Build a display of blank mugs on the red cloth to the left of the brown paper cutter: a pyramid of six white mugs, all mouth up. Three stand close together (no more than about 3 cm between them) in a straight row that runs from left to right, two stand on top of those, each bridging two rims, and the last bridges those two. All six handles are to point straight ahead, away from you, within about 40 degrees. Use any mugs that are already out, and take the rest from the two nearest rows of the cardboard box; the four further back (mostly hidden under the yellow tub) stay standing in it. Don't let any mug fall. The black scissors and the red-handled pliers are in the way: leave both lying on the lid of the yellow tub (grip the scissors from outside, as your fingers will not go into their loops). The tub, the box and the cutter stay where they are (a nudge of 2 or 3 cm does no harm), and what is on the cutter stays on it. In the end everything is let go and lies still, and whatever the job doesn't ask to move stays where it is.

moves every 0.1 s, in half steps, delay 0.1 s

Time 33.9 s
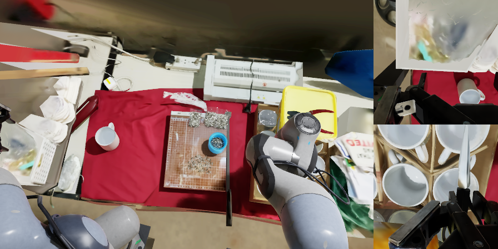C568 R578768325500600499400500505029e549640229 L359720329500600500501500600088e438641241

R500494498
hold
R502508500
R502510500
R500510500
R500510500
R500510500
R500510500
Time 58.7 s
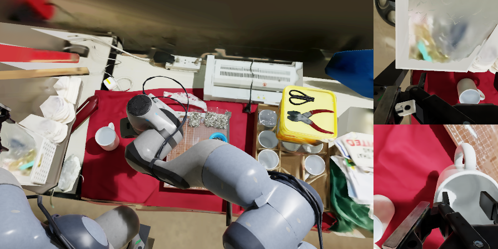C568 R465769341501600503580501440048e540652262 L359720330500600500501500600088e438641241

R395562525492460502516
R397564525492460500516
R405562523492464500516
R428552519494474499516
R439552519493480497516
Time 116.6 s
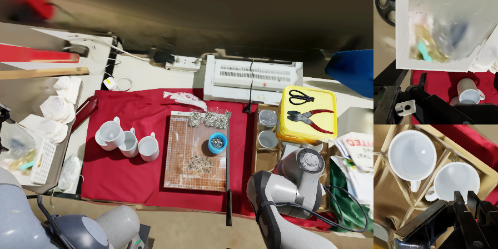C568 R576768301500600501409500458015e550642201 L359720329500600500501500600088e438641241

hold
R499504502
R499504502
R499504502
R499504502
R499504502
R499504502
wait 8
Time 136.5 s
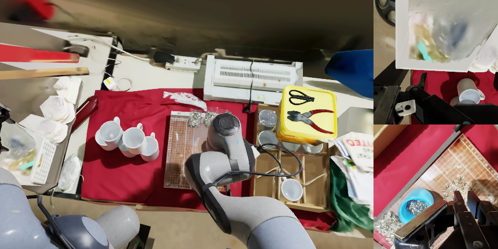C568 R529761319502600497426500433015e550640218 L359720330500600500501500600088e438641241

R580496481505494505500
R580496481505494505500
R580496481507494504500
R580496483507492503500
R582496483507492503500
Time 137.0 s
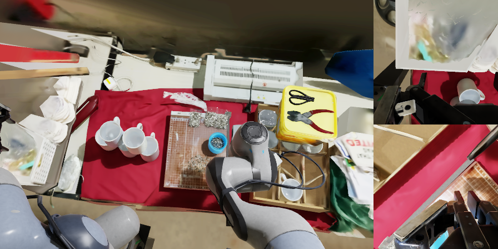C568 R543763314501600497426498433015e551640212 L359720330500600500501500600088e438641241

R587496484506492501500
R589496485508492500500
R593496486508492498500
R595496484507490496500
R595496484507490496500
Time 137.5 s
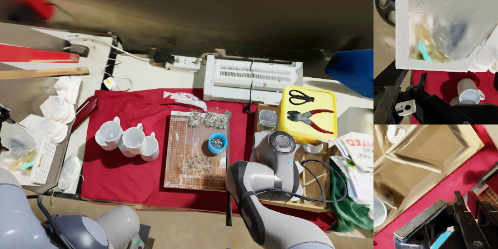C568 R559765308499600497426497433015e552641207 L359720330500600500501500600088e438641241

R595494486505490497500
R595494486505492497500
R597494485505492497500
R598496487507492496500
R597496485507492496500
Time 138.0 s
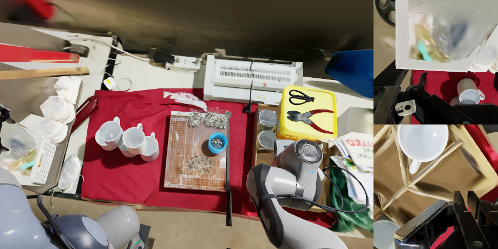C568 R576767303498600497427497432015e553641205 L359720330500600500501500600088e438641241

R570494494505492497500
R565492495505492497500
R559492498505492495500
R562494500505492495500
R554494502503492495500
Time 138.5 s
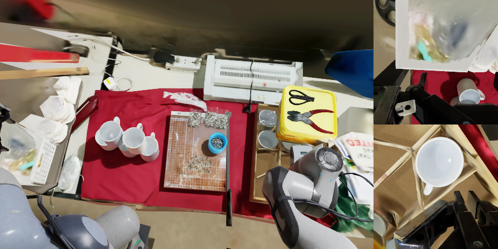C568 R587768299498600498427497432015e554641204 L359720330500600500501500600088e438641241

R550494503503492495500
R544494504503492495500
R543496506503492495500
R541496507503492495500
R541496507503492495500
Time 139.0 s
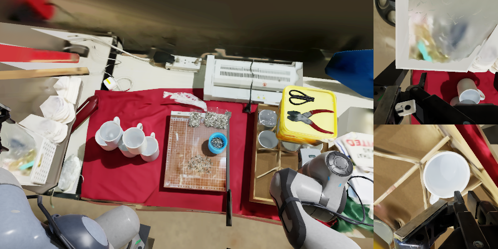C568 R593768297498600499427498431015e554641204 L359720330500600500501500600088e438641241

R541498507501492496500
R541498507501492496500
R535498510501494496500
R532498513501494496500
R528498514501494496500
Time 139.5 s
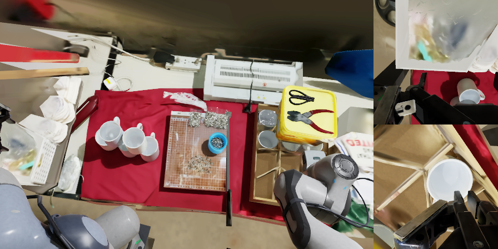C568 R596769296498600500427498431015e554641204 L359720330500600500501500600088e438641241

R526498514501492496500
R526498514501492496500
R524498515501492496500
R522498513499494496500
R517498510
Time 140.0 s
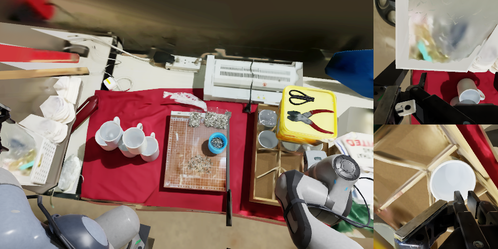C568 R597768296499600501429500430015e554641204 L359720330500600500501500600088e438641241

R513498509
R508500508
R503500505
hold
hold
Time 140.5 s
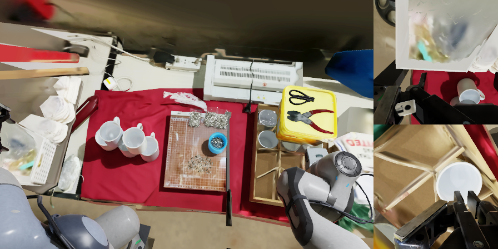C568 R600768298500600500430500429015e555641207 L359720330500600500501500600088e438641241

R495498497
R495496497
R495496497
R495496497
R495496497
R495496497
R495496497
R495496497
R495496497
R495496497
R495496497
R495496497
R495498497
R497498497
hold
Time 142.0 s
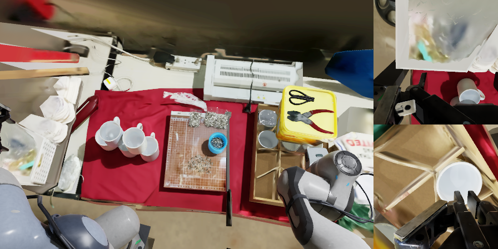C568 R599768298500600499430500429015e555641207 L359720330500600500501500600088e438641241

hold
R498502499
R498504499
hold
hold
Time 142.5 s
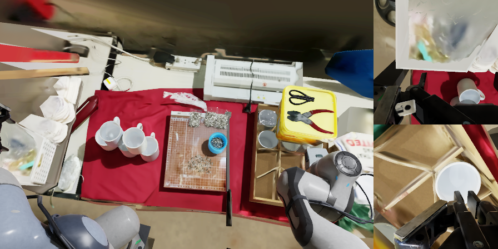C568 R599768297500600499430499429015e555641206 L359720330500600500501500600088e438641241

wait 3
R498520500
R498542499
R496566499
R498584500
R502592501
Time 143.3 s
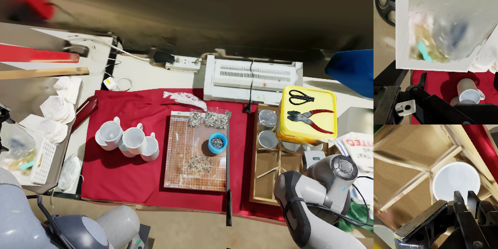C568 R598772297500600501430501428015e555641207 L359720330500600500501500600088e438641241

R507592504
R510584508
R511576510
R511558510
R510540508
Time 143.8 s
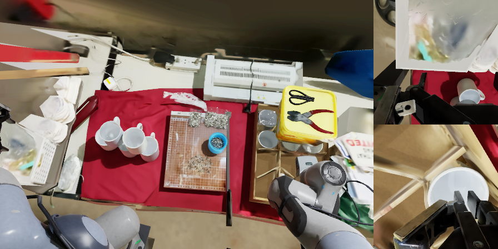C568 R597784296501600501430501428015e559640217 L359720330500600500501500600088e438641241

R508528508
R509518510
R509516512
R509516512
R509516510500502502540
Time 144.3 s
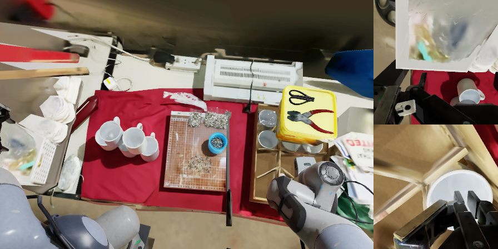C568 R597786296501600500430501428015e560640221 L359720330500600500501500600088e438641241

R508514508498502500540
R506510507498500500540
R503506503498500500536
R500502500500498500525
R498498499500498500523
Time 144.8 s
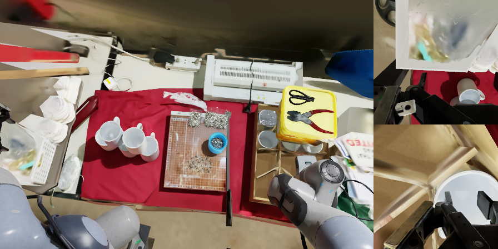C568 R599788297500600500429500429041e561640224 L359720330500600500501500600088e438641241

R497498497500498500522
R497498497500500500522
R497498497500500500522
R497498497500500500522
R497498497500500500522
R497498497500500500522
R497480497500500500522
R497460497500500500522
R497422497500500500522
R497386497500500500522
R500354500504500499522
R502334500507500496522
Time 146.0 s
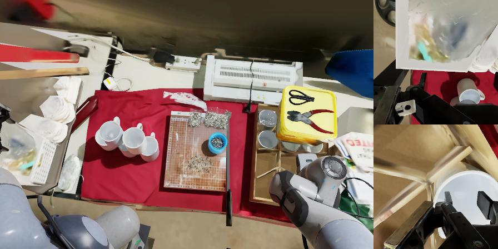C568 R598783297499600497430497429041e560640220 L359720330500600500501500600088e438641241

R503338495507502496522
R506350490507502494522
R507392486505504495522
R509432487503504493522
R511462487501504494522
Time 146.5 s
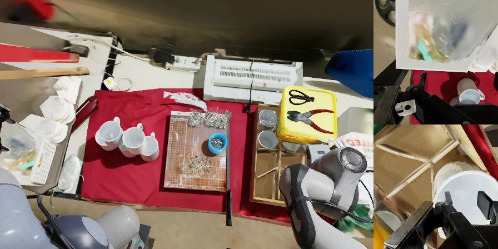C568 R597761299497600500431498428041e554642202 L359720330500600500501500600088e438641241

R513476487499504494522
R513480487499504494522
R514478489499504494522
R514478490501504494522
R511480493501504494522
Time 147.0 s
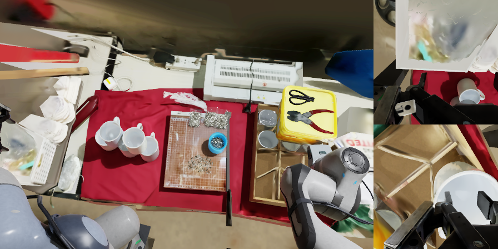C568 R598759298498600499431498428041e553643199 L359720329500600500501500600088e438641241

R505484495501504496522
R501490496501502498522
R498496499502502500522
R498502500500500500522
R498506499500500500522
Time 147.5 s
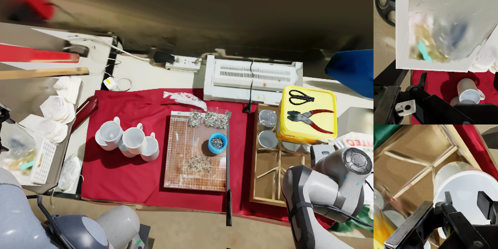C568 R599756297500600501429501429041e552643197 L359720329500600500501500600088e438641241

R498508499498500500522
R498508499498500500522
R498508500500500500522
R498506500500500500522
R500506502500500500522
R501504504500500500522
R501502504500500500522
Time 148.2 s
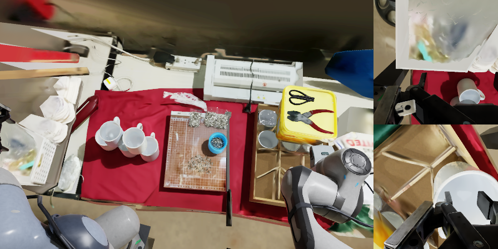C568 R598757297500600500429500429041e552643197 L359720329500600500501500600088e438641241

R501502506500500500522
R501502506500500500522
R501502506500500500522
R501502506500500500522
R501502506500500500522
R478498511500502500522
R455496519500504500522
R430492525500506500522
R412490529500508502522
R400486528501510504522
R397484525501510506522
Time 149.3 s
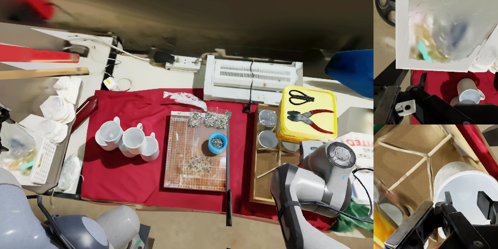C568 R589756301503600499427502432041e551643197 L359720329500600500501500600088e438641241

R396482521502510508522
R397480518502512508522
R397476518502512508522
R397472518502512508522
R398470520502510508522
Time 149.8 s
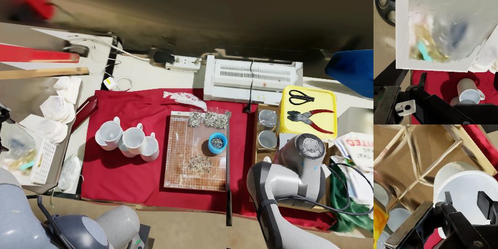C568 R573755306503600500423502436041e551643198 L359720329500600500501500600088e438641241

R400468520500510508522
R400468520499510506522
R400470522497512507522
R398472522497512507522
R399474524496512509522
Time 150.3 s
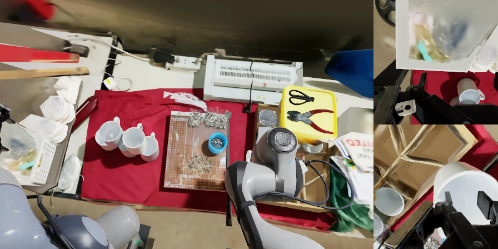C568 R556752311504600502419504441041e550643198 L359720329500600500501500600088e438641241

R397478526496512509522
R398480528494510510522
R398482530494510510522
R396484531492510508522
R396484531492512508522
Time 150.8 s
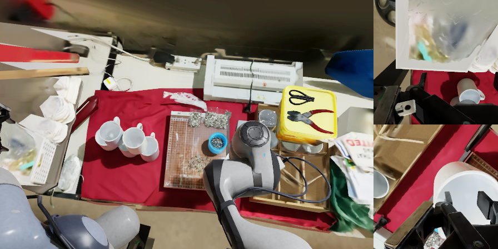C568 R538748316504600504415505447041e549642202 L359720329500600500501500600088e438641241

R394482529492512508522
R394482529492512510522
R396482529492510510522
R398482528492510508522
R397482526492512508522
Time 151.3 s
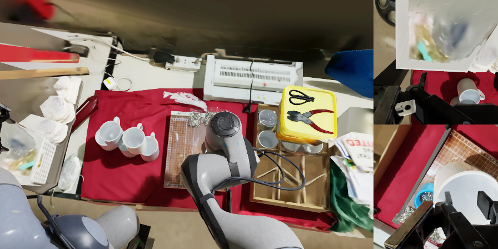C568 R521746321504600504412505453041e548641210 L359720329500600500501500600088e438641241

R395482527492512508522
R398480528492512508522
R400480528491510506522
R402482529491510506522
R405482531491510504522
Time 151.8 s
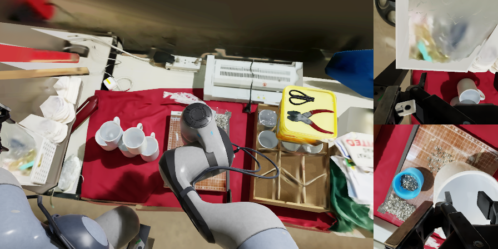C568 R504744326502600504409503459041e546640218 L359720329500600500501500600088e438641241

R407482532492510502522
R407482534492510502522
R407482534492510502522
R407484534492510502522
R410484536492510500522
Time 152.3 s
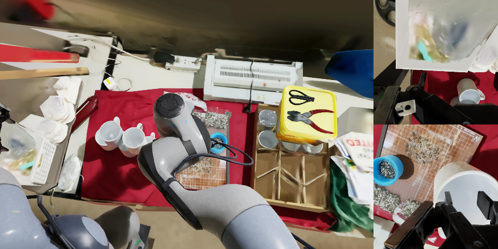C568 R485741331500600503406501466041e544641230 L359720329500600500501500600088e438641241

R408484536492510500522
R408486536492510500522
R406488537492510502522
R408492536492510502522
R408494536492510500522
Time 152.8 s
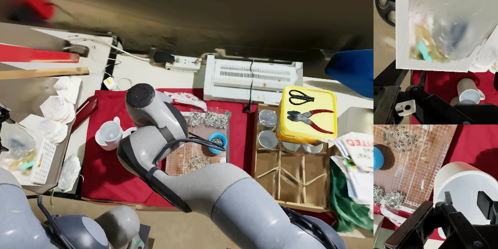C568 R468739336500600503404501472041e542644244 L359720329500600500501500600088e438641241

R408496536494510499522
R406496537494510499522
R406496537494510499522
R406498537492510500522
R412498537492508500522
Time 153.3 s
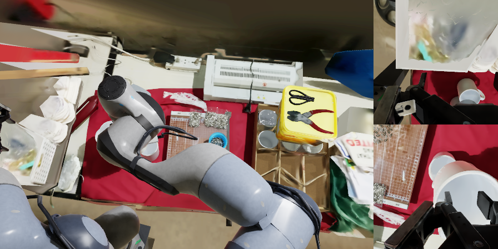C568 R453739340500600503402500478041e538649256 L359720329500600500501500600088e438641241

R436498532494506499522
R448504531493506497522
R457506527495506497522
R460506524495506497522
R466504520495504497522
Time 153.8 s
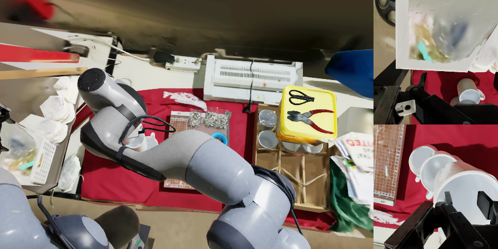C568 R439740345499600502402499482041e531657266 L359720329500600500501500600088e438641241

R479510515495502497522
R490514511495502497522
R500518508497500497522
R506518507497500497522
R506512507497500497522
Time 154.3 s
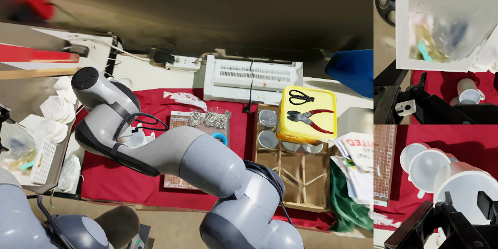C568 R436742346499600501401499484041e528661269 L359720329500600500501500600088e438641241

R503512505500500498522
R503516505500500498522
R501514506500500498522
R503512505500500498522
R503512505500500498522
R503512505500500498522
R503512505500500498522
R503512505500500498522
R503512503500500498522
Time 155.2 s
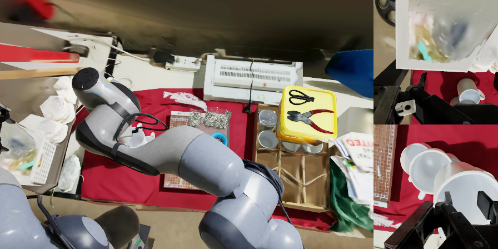C568 R436744346500600501401500484041e528661269 L359720329500600500501500600088e438641241

R503512503498500499522
R503512503498500499522
R502512501498500499522
R502512501498498499473
R502512501498498500473
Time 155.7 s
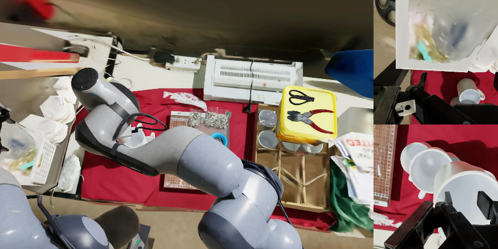C568 R436744347500600501401500484041e527661269 L359720329500600500501500600088e438641241

R504512501498498500473
R502512501
R502510501498498500481
hold
R498492499
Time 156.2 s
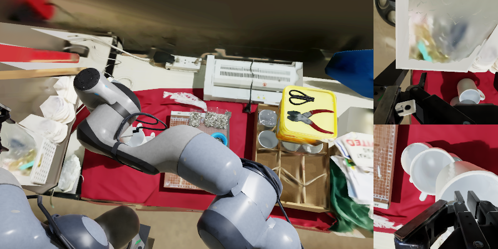C568 R437747347501600500401501485014e527662270 L359720329500600500501500600088e438641241

R500500500500500500500
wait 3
R500476500
R500452500
R503422497
R508398492
R534404478498500499506
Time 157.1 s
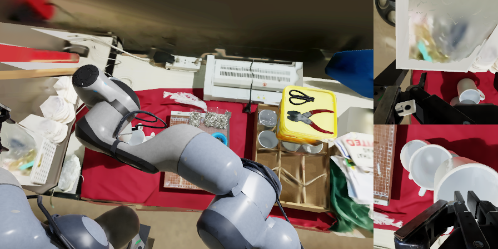C568 R436742349500600501401500485014e527662270 L359720329500600500501500600088e438641241

R558416466498498499506
R581444452496498499511
R601466441494500499506
R614484434494500499511
R617492431496500499506
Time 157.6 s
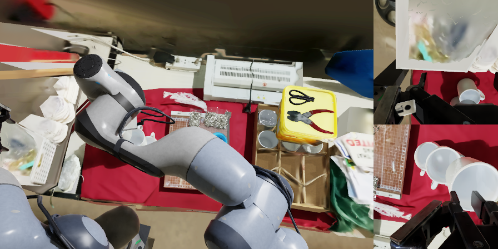C568 R444730347500600501401500484026e531656264 L359720329500600500501500600088e438641241

R615494430498500500512
R614494428498502500506
R613494430500502502511
R613494432500502502506
R614494434500502502511
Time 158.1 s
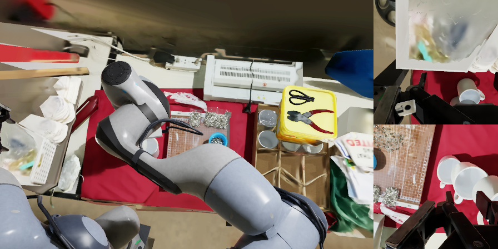C568 R462729339501600499401501484040e540647250 L359720329500600500501500600088e438641241

R614494436500502502506
R610492437500502502511
R608492437503502503506
R606492438503502503511
R606492438503504503506
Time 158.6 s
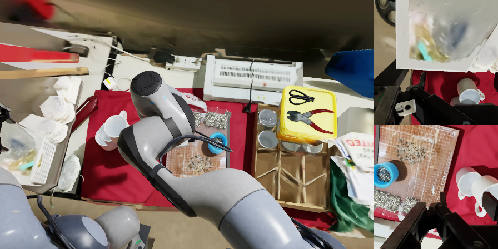C568 R480728332502600499401502483054e544641234 L359720329500600500501500600088e438641241

R606492438503504503511
R605492438501504506507
R603494439501502506511
R600494437501502506506
R600494437501502506511
